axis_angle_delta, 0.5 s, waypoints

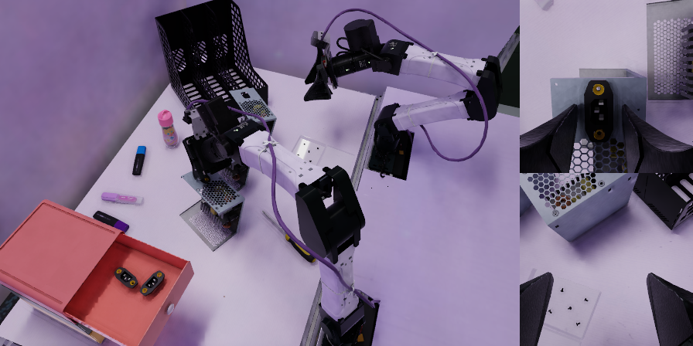R 266 -277 188, 87 28 -40, 24 -96 -13, 82. L 434 85 162, 66 -15 -73, -45 -86 -23, 38. Camera 84 595 942, 21 -57 -80, -94 -35 0

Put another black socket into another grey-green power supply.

right position: 0.0 0.0 0.0; rotation: -0.14 -0.95 0.29 0.1
left position: -2.7 4.3 8.0; rotation: -0.46 0.88 -0.12 5.8; gripper: 3.8
